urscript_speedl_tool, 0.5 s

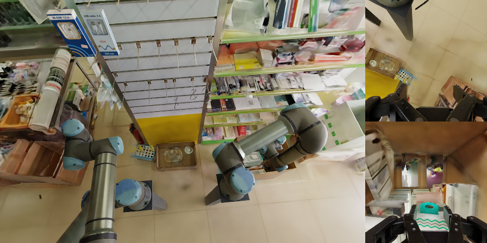R 655 1444 445, 0 100 -9, 11 -9 -99, 53. L -498 925 303, -15 99 -3, -87 -14 -48, 87. Camera 2245, -2 88 47, 100 2 0

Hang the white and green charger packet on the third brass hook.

speedl(in_tool([0.000, -0.001, 0.031, 0.00, 0.00, 0.00]), a=5) # right
rq_move(100) # right
speedl(in_tool([0.000, 0.000, 0.000, 0.00, 0.00, 0.00]), a=5) # left
rq_move(1) # left
